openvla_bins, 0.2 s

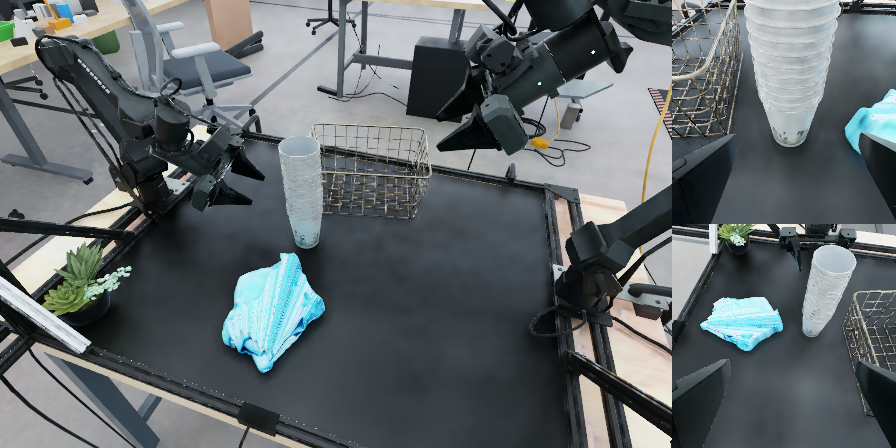R 151 -131 532, -74 40 54, 17 -66 73, 79. L -167 -71 773, 88 44 21, -16 66 -73, 77. Camera 593, 0 -74 -67

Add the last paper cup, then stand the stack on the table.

done
